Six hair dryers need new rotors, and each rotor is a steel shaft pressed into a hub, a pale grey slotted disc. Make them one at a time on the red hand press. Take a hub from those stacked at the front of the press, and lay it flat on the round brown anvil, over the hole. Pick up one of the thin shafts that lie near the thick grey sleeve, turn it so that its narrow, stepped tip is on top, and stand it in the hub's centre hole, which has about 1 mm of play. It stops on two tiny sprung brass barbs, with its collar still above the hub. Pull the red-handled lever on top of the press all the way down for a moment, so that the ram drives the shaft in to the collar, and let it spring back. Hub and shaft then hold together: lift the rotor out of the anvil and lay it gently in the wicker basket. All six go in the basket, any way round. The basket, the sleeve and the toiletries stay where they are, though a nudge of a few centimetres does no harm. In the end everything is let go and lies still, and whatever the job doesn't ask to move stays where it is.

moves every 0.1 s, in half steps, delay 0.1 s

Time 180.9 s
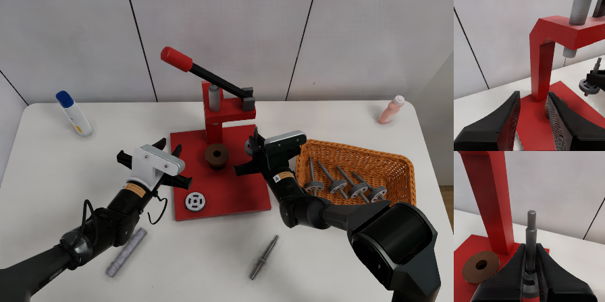C562 R519695363467526591594500534010 L472676347536528589592503461033

R563434532507498486490 L508546488494504503500
R565428540504498479490 L508550488494504503505
R556422544500498471490 L507552486494504503500
R539420543502496471490 L508548488495504505500
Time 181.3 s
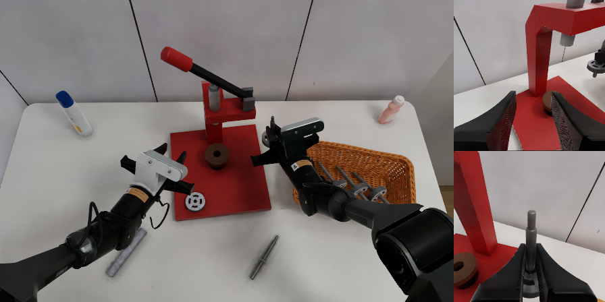C562 R530690367469531590594493534010 L473681346538530587591503460041

R545420540500494467490 L509550486495504505500
R554422534495492464490 L509554484494504503500
R542438524497494474490 L507544484494502503500
R544446516495494473490 L505546483494504503508
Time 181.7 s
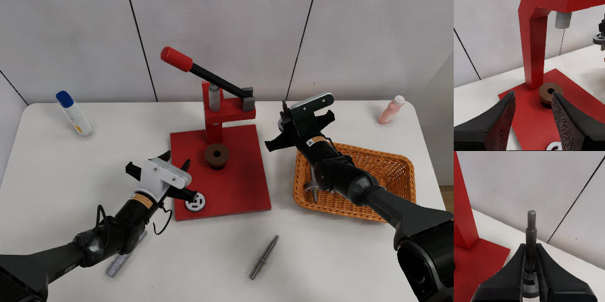C562 R538683373473542587590479538010 L475688344539533586590503457043

R549454513490492469490 L506550480494504503508
R556462505485488464490 L508558476493506504508
R564468502483488465490 L509560474493506504505
R562480492479484467490 L507558472493506504507
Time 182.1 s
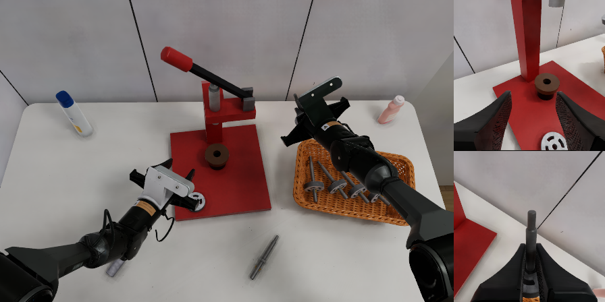C562 R547681373478556580583468545010 L476694341541536584589503455053

R558490486476484470490 L506558470493506504505
R555498479472484473490 L506556468493506504507
R554502475471484475490 L506556468493506504505
R553510471469484478490 L504554469493506504506
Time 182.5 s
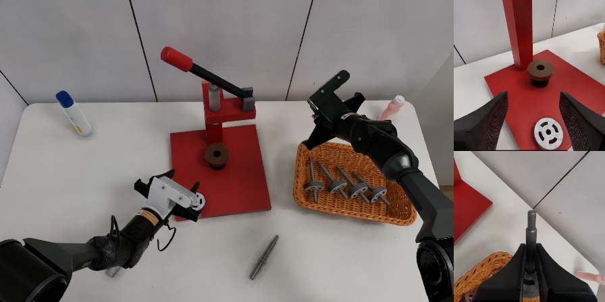C562 R557683370482573566573465558010 L477701337543539581588503452061

R553518467467482478490 L504554467493506504500
R552524463466480480490 L504548469493506504505
R548524462466482482490 L502542471493506504500
R533512473477486488490 L500532480494504503500
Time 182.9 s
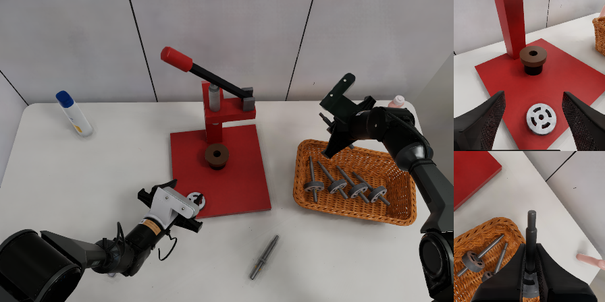C562 R566688363485587547564472572010 L479708332545542579586502449068

R526506477482488491490 L498526482
R523502481484488493490 L497524482496502501500
R521502484485488495490 L497524482
R520502486487490494490 L495522485
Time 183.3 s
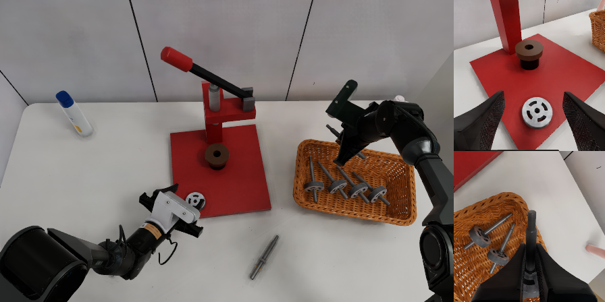C562 R570691357487593533558480579010 L479710330547543577585501448069

R515498491491492496490 L495520487496502503500
R511496492493494497490 L495520487496502503506
R511494494495494497490 L495522487494502503506
R511496494495494497490 L495524485
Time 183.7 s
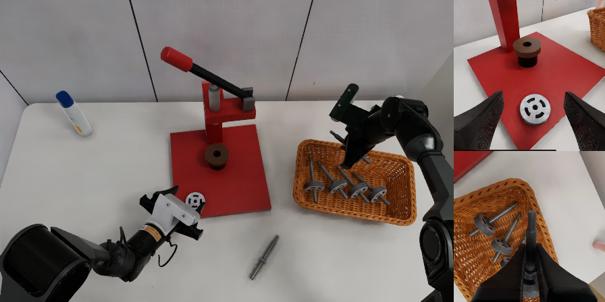C562 R573693354487596526555485582010 L479711329547544576585501447073

R511496494493494497490 L495524485
R511496494493494497490 L495522485
R508494498 L496518489
R504492501 L494516491
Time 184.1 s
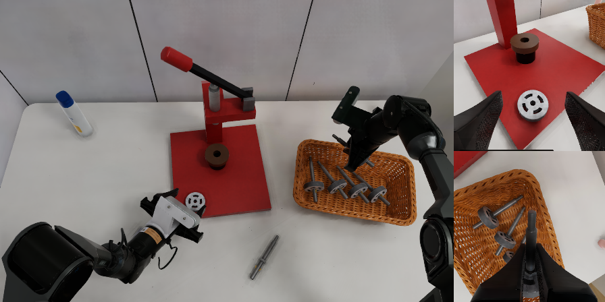C562 R574693352487597521553489584010 L480713328548545576584501446074

R501490506 L495514493
R501490506 L493514493
R501490506 L493514493
R501490506 L495512493
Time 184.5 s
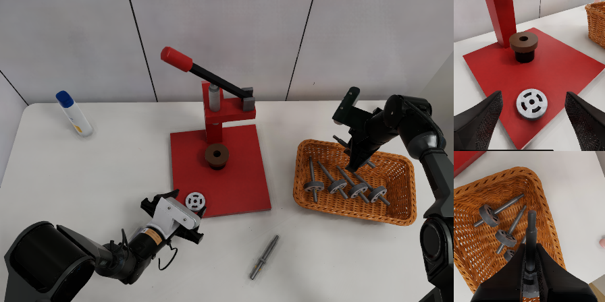C562 R574693352487597520553490584010 L480713328548545575584501446074

R501492506 L495506497
R501494504
hold
hold
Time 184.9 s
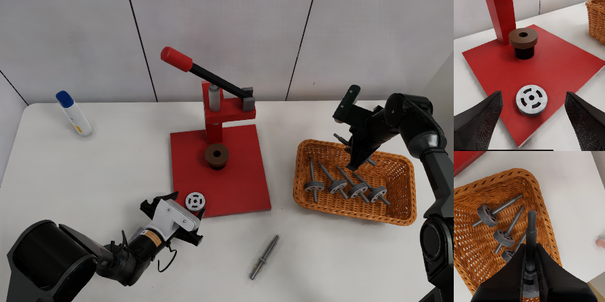C562 R575692353488597521552488585010 L479714327548546575584501446074

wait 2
R500514500497502494490 L505510513
R500528500492502489490 L511518526
R502552502484504481490 L518528537
R498570502477504476490 L523528544
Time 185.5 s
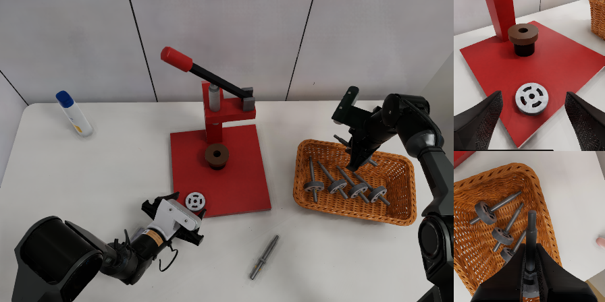C562 R575695353491598519551488585010 L480717328547547575584501446074

R498584500473504475490 L519526535
R500588498470506473490 L515520524
R501560496480504482490 L511510512
R501552494484504489490 L508508509
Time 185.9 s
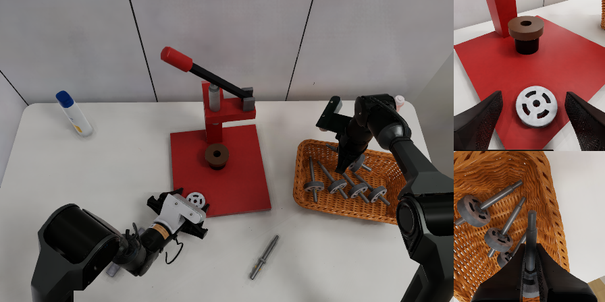C562 R575708354505600505551493586010 L481723333546547575585501447074

R501552496485502495490 L507510507
R500548498489502496490 L507506507502502498487
R499544494491502498490 L507500507502502498487
R499526494 L508494509502502498460
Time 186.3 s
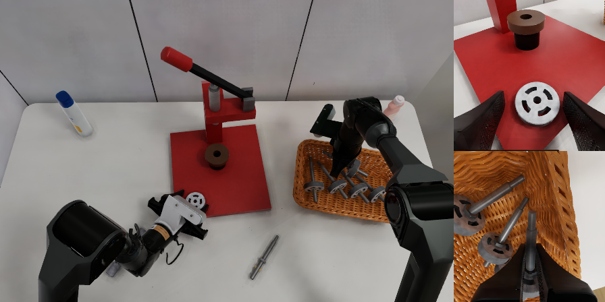C562 R576716353508600498551498586010 L481725333546548575585501447065

R499512496 L508494509504502497460
R499508496 L507494507502502498460
R499506496 L505494505502502500460
R499506496 L505496503502502500460
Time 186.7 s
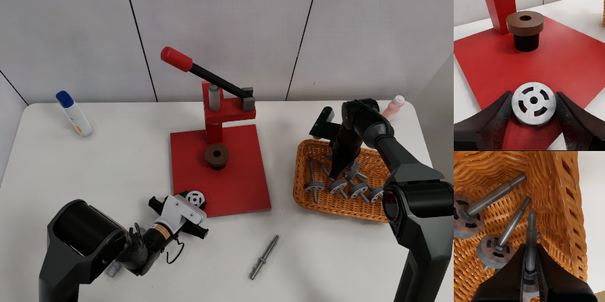C562 R576717353509600496551499586010 L482725333547547575585500447050

R499506496500502498518 L503496504
R499506496500502500518 L500496502
R499506496498500500514
R497506494
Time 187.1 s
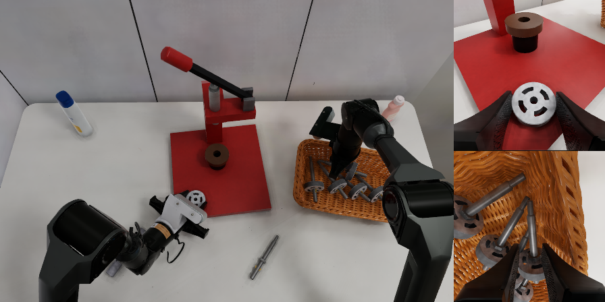C562 R576717353509600497552498585026 L482725333547547575584500446050

R497504496
R497504496
R497504496
R497478496504500501500 L500476500
R498452498510500500500 L500454500
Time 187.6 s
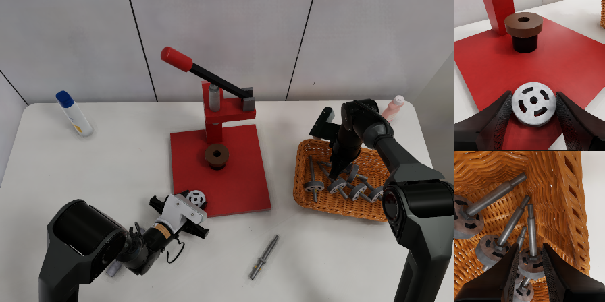C562 R576717353509600496552498585027 L482724333548547575584500446050

R493410493519508502500 L507426513
R486380489525514503500 L511410526500498500490
R478400480519524504500 L521428547498496500490
R472432471511530506500 L529446564500494500490
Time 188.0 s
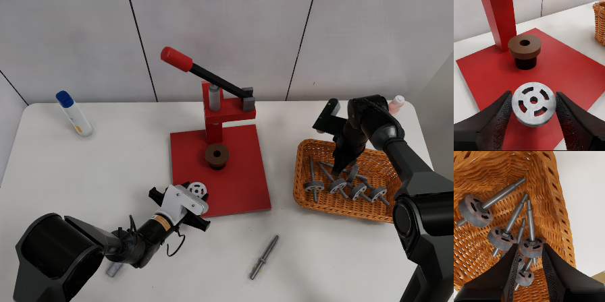C562 R574704352508599507555490583027 L484713336548546575584500446050

R470460463502532508500 L530466571500494500490
R470472459500534508500 L529480576500494500490
R468474460500536508500 L532492577
R468476463502536508500 L531504573
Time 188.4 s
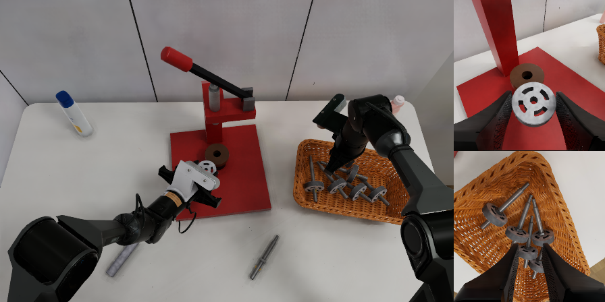C562 R570697347507599509568488572027 L490707348547545576585501447050

R461474457502540510500 L530508571
R456472452502544512500 L532510571
R451474447501550514500 L524512550
R450476445501552514500 L516514529
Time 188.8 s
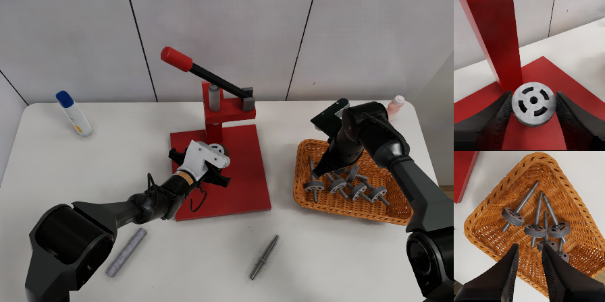C562 R564693341505599510583490555027 L495708360545546577586501449050

R448482443499552515500 L507516513
R448486441496552513500 L505514505
R448494441494552513500 L503512504
R448500441492552512500 L503510504
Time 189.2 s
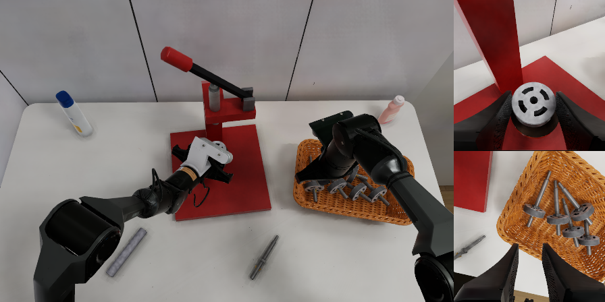C562 R556691331501600509595496530027 L496711363545547576586501449050

R447508439488552511500 L503504504
R445512439487552509500 L503498504
R445520437485552507500 L503496504504498497518
R445526437487552505500 L503496504504498497518
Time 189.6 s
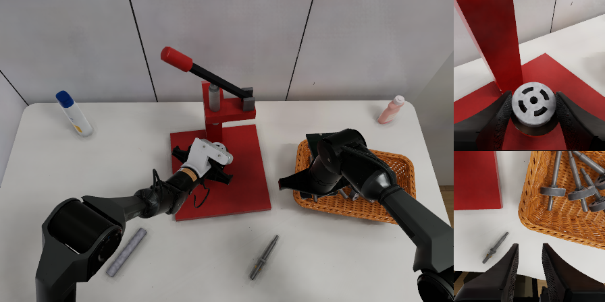C562 R547693322499600504600501503027 L496712363545547576586501449051

R445532439489552504500 L491490487502500498515
R446538441491552504500 L482490469
R462526463495538505500 L481494467
R463526467497534505500 L469488457500498500493
